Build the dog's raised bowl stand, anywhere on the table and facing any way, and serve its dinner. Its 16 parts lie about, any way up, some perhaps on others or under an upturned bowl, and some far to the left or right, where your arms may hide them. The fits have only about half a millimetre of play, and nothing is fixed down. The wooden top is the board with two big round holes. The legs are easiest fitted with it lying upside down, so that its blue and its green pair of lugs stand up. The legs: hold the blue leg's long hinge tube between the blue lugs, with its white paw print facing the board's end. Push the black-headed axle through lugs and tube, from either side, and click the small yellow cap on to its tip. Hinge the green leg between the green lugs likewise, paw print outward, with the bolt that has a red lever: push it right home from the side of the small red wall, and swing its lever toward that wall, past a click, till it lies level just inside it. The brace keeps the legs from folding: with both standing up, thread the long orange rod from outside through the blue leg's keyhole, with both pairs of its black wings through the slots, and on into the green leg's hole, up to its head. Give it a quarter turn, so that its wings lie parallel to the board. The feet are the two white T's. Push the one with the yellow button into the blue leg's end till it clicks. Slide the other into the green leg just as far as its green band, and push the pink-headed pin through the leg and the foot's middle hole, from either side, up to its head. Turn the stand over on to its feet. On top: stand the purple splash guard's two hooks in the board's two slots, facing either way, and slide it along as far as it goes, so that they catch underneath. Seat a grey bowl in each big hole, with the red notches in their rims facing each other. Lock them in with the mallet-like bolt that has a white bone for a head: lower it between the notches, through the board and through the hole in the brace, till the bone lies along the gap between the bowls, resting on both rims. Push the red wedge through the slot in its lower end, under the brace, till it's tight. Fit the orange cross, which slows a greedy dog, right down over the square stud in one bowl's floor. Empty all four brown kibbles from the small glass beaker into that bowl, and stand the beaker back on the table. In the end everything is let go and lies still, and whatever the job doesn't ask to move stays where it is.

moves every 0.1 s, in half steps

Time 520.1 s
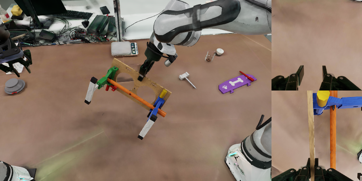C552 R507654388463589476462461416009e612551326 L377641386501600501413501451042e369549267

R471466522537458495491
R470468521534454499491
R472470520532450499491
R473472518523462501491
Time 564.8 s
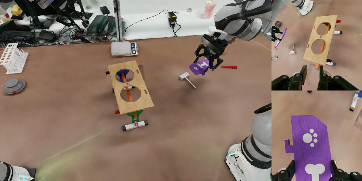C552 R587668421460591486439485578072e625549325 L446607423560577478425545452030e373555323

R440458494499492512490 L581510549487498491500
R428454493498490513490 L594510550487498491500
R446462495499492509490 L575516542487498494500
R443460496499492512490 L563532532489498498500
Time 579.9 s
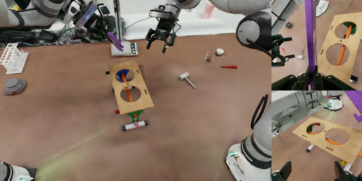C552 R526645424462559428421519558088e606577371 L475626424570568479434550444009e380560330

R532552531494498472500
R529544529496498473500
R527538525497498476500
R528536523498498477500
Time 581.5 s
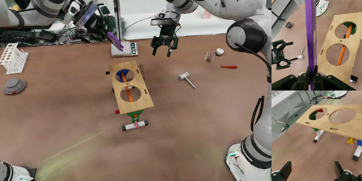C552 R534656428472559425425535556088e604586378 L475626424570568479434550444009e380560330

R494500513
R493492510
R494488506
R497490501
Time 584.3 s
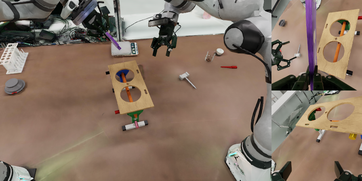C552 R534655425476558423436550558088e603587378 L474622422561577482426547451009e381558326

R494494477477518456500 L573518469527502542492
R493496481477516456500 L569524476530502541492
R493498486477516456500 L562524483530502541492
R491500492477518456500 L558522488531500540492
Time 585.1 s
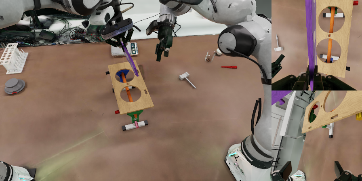C552 R535653418485550415475582552088e600593380 L490629410522597504408522469009e392558320

R483494486477520458500 L575534499531502537492
R482492483475520457500 L574538496530504539492
R484494485478516464500 L568544499529502536492
R483496489482512473500 L560546504525502531492
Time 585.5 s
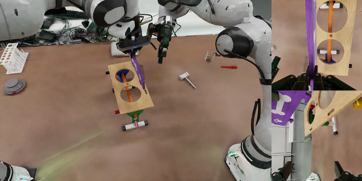C552 R534652415486544411496589545088e599594381 L499635405504599517404508475009e400562320

R486498493486510481500 L551544510522500524492
R485496497490508486500 L538532515517498518492
R486496500492506490500 L527528520514498512492
R486496500493504493500 L518522524510496507492
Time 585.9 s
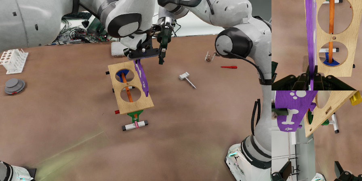C552 R534652414485542411502591542088e599595381 L503641404495597523403500477009e407566321

R486496500493502496500 L513520523508496503492
R486496500495502497500 L510518521509496501492
R486498500495502497500 L514518519507496500492
R486500503 L515520517507496500492
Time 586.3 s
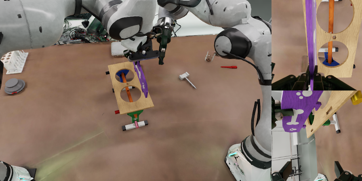C552 R534652413485540410504591540088e598595381 L503644405493597523403499476009e407567322

R489500505 L516522515508496498492
R493500507 L516520515508498498492
R497496508 L516516515508498498492
R500496507 L514510514508498498492
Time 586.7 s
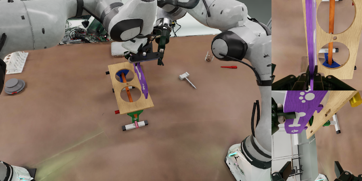C552 R532653413486540409505592540088e597598382 L503646405493597523403498476009e408568322

R502494504 L514508514508498498492
R502496501 L514506514508498498492
L514506514508498498492
L515506510507498497492
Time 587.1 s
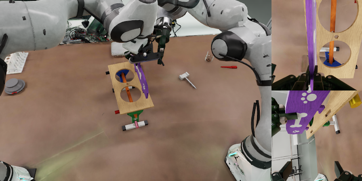C552 R532652414486541410504591541088e597598382 L504646406493597525403499476009e408568322

L511504505
L506502502
hold
hold
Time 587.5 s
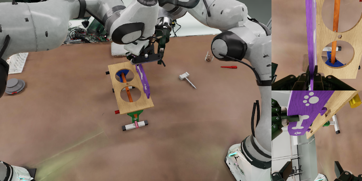C552 R532652414486541410505591540088e597598382 L505647407493596526403500475009e409569323

hold
hold
hold
hold
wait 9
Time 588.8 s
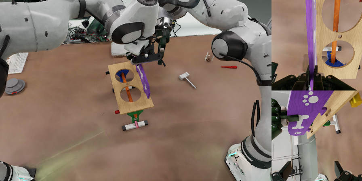C552 R533652414486540410504592540088e597598382 L505646407493596526403500475009e409568322

hold
hold
hold
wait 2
L503504499498500511492
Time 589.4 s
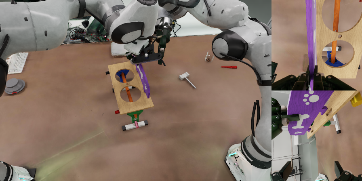C552 R533652414486540410505592540088e597598382 L505646407493596526403500475009e409569323

L508504498494500520492
L514506500490500529492
L528508504491502532492
L539514509490504534492
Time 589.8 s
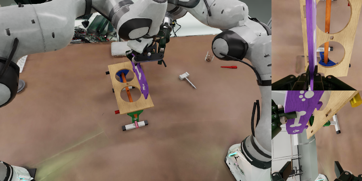C552 R533652414485540410505592540088e597598382 L503645405481596522404487474009e415575325

L544518517491504528492
L541522515493504524492
L534524510500508519492
L526522505502510511492
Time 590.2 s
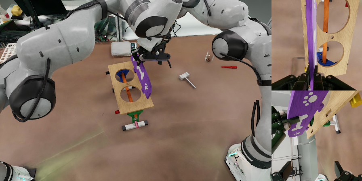C552 R533652414485540410505591540088e597598382 L505646406471594517407476474009e426593329

L522516500503510507492
L513506499502508504492e527566499
L503496499502508504492e520546499
L502498497499506504492
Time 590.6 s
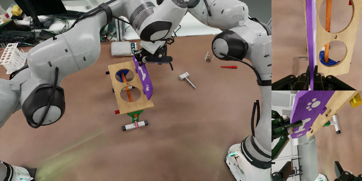C552 R533652414485540410505591540088e597598382 L508648406469593520407474475009e431602330

L502504497499506502492
L502508501
L504504501
L506498499
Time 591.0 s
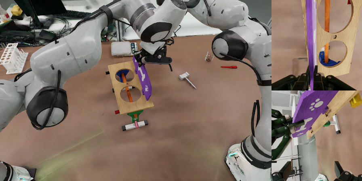C552 R532652414485540410505591540088e597598382 L508649406468593520406473477009e432606330

L505494496
L502494497
L501496498
Le496488499
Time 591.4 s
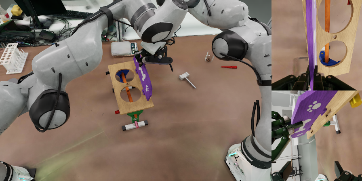C552 R532652414485540410505591540088e597598382 L508648406468592521406473478009e433608329

Le494482501
Le491476503
L506500499494496494492e488472507
L505498496496496495492
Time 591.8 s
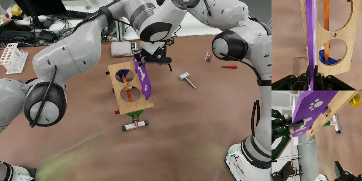C552 R532652414485540410505591540088e597598382 L507649407469593520406473479009e433609329

L506498492
L508498488
L510498485
L510498485
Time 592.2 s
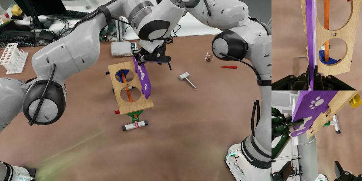C552 R532652414485540410505591540088e597598382 L507649407469593520406474478009e433608330

L509498487
L505498489
L502498494
hold
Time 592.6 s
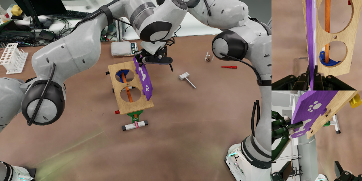C552 R532652414485540410505591540088e597598382 L508648405468593520406473477009e433607329

hold
L498502506
L498502506
L499504504
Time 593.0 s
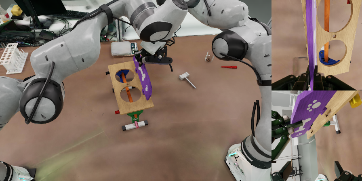C552 R532652414485540410505591540088e597598382 L508648406468592521407473477009e432606330

hold
L504500498
L505498496
L504498498
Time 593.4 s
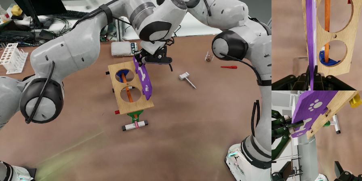C552 R532652414485540410505591540088e597598382 L508649406468593520406473477009e432606330

L502498497
hold
hold
hold
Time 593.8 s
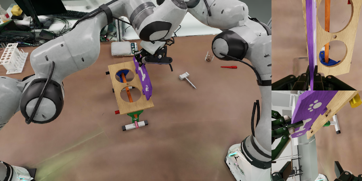C552 R532652414485540410505591540088e597598382 L508648406468593520406473477009e432606330

hold
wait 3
R519500503 L499490502498500496492
R537500505 L496484502499500494492
R549500506 L495478504497498493492
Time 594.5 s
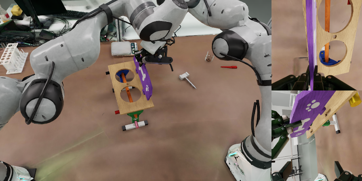C552 R534652414485540410504591540088e598597382 L508647406469593521406474477009e431605330

R546498506 L495482504497498493492e458438523
R545494504 L493486500497498493492e452432526
R543492500 L492488497496500495492e449428526
R543490497 L489488498
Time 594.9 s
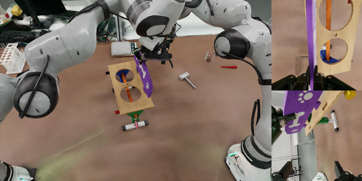C552 R538653416484540410504592540088e600597382 L508645407472594520405476478009e429601332

R539490495 L488488492499498497492
R538488497 L497492491e471460512
R538490497 L499496490501496496492e475466510
R538490497 L498494492
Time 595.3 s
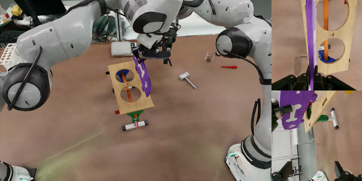C552 R541653416485540410504591540088e601595382 L507644406473594519405477478009e425596333

R534490496 L499494497
R528490494 L501496498
R522490495 L504498498
R521490494 L504500498
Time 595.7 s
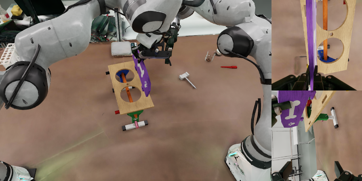C552 R543653416484540410504591540088e601594382 L506643406473594519405477478009e424594333

R519490496 L504500498
R519490496 L504500498
R518490495
R512492496 L501498503
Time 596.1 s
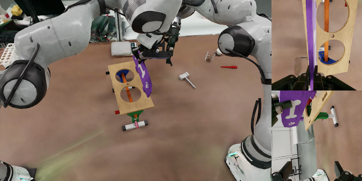C552 R544652416485541410504591541088e602593381 L507643405474595518405478477009e424594334

R508494496 L498496506
L498498506
hold
hold
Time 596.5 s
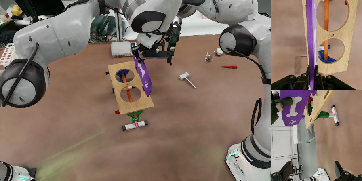C552 R545652415485540410505591540088e602592381 L507643406473594519405478477009e423593334

R499504502
R498502503
R498502503
R498502503
R498502503
R498502503
R498502503
R498502503
R498502503
R498502503
R498502503
R498502503
R498502503
R498502503
R487502501 L500504500501500491492
R488500499 L497506498501500488492
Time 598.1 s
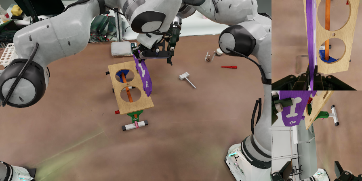C552 R545652416485541410504591540088e602592381 L508643407476595520405480477009e422592334

R478500497 L486508493504500479492
R470498495 L469506485505500474492
R464498493 L458504477505500470492
R458496494 L443508470505500470492
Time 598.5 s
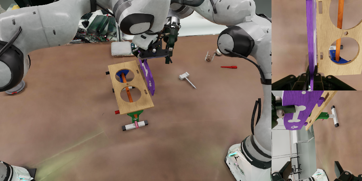C552 R543652415486541410503591541088e601593381 L511645409492597524403497478009e409581338

R454496494 L437512465507498471492
R455496496 L439516465508498474492
R457494496497506498500 L447516465507496476492
R459494497497506498500 L453512466504496479492
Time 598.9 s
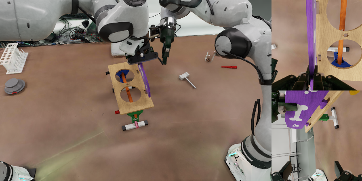C552 R539653415488542410502591542088e599595381 L506647408507596528403513479009e394569336

R459492497496506499500 L461506472504496479492
R459490497496508499500 L465502477504496479492
R459490497496508499500 L470498480504496479492
R462488496494508498500 L473496482502496482492
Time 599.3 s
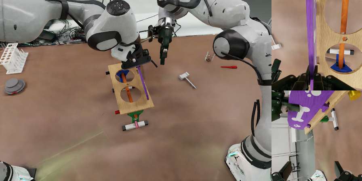C552 R536653414488542410502591542088e598597382 L504649406517594530405524480009e387563332

R466488497494508498500 L475492483501496491492
R472488496494508498500 L478492486501496496492
R476488496494508498500 L482492488
R479486496494508498500 L485492490
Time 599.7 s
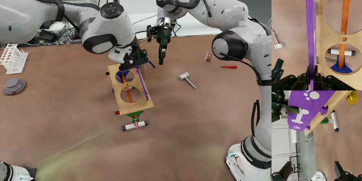C552 R534653414487541410503591541088e597598382 L503649405520593531406527479009e385561330

R483488496496506499500 L484492492
R489492498 L484492495
R494496498 L491490496
L497492498
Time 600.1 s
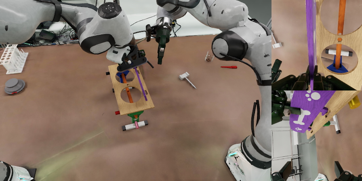C552 R533652414486540410504592540088e597598382 L500648404519593531406527478009e384560328

L503494499
L506496502
L508498503
L506500502
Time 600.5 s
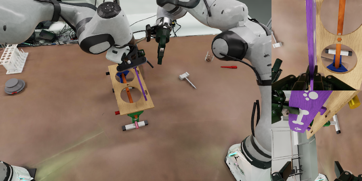C552 R532652414486540410504592540088e597598382 L500648404519593532406527478009e384559327

L505500503
L505502503
L505502503
L505502503
L505502503
L505502503
L505502503
L505502503
L505502503
L505502503
L503500502
hold
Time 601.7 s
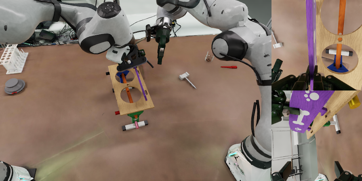C552 R532652414486540410504592540088e597598382 L500648404520593531406527478009e384560328

hold
hold
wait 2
L502498504501496491492
L504498508504492483492
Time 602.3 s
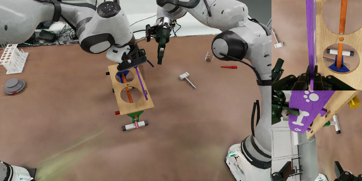C552 R532652414486540410504592540088e597598382 L502647405522592532407529478009e384560328

L502500508503490485492
L492508502501490491492
L486510496499492497492
L487508494501494498492
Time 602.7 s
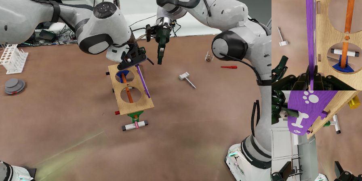C552 R532652414486540410504592540088e597598382 L503647406526591532409534477009e384560328

L487506494501494498492
L487506494501494498492
L486506496502494501492
L486502496
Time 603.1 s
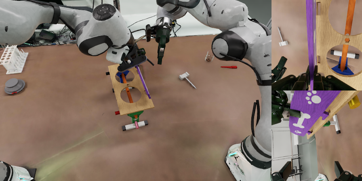C552 R532652414486540410504592540088e597598382 L502648405526591532409535475009e383560328

L488496499
L490492501
L493492503
L496494502
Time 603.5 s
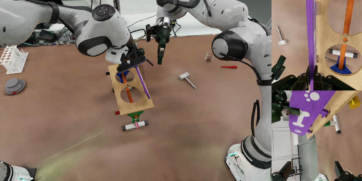C552 R532652414486540410504592540088e597598382 L501647405525591533410534475009e383559327

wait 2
L502504501
L503504502
L503504502
L504502501
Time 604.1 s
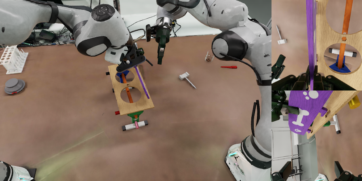C552 R532652414486540410504592540088e597598382 L501647405525591534409534475009e383558326

L504502501
L504502501
L506502499
L506502499
L506502499
L506502499
L506502499
L506506499497500498492
L504510501
L504510501
L503510502
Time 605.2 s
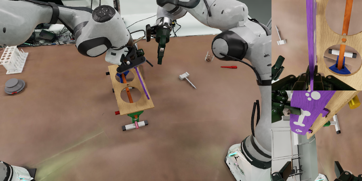C552 R532652414486540410504592540088e597598382 L501648405525591533409534475009e383559327

L503508502
L503506502
L502504501
L503502499
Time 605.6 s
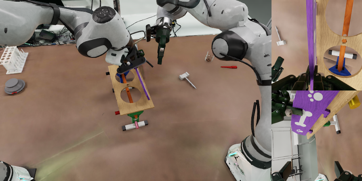C552 R532652414486540410504592540088e597598382 L501650405525591533409534474009e383559328

hold
L502502497
L501502496
L502502494
L499502497
L497502501
L494502501
L491502503
L492502502499502502492
L493504500498502506492
L502502501495502518492
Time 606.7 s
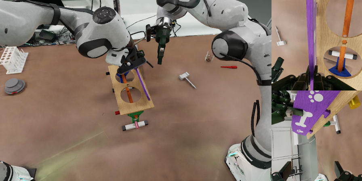C552 R532652414486540410504592540088e597598382 L501650404525591533410534474009e383559328

L509504504493502529492
L514502504493502529492
L519506508491502528492
L518510512490500527492
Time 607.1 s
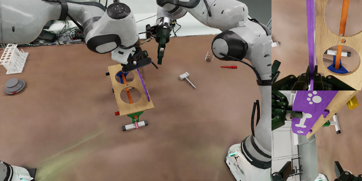C552 R532652414486540410504592540088e597598382 L502649404514594531406522474009e388562330

L517510514490500527492
L518508512489502524492
L517508511490502522492
L512508510490504519492
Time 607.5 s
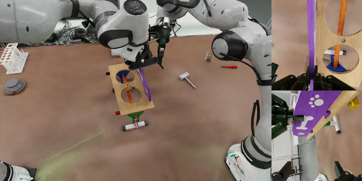C552 R532652414486540410504592540088e597598382 L505650405501596529405510472009e395568334

L509508508491504513492
L507506507493504507492
L504502508495504504492
L503498507496504502492
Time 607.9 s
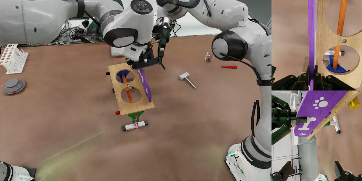C552 R532652414486540410504592540088e597598382 L505652405498596527404506471009e398571336

L502494504496506502492
L502494504498506503492
L503494502496504502492
L504496501
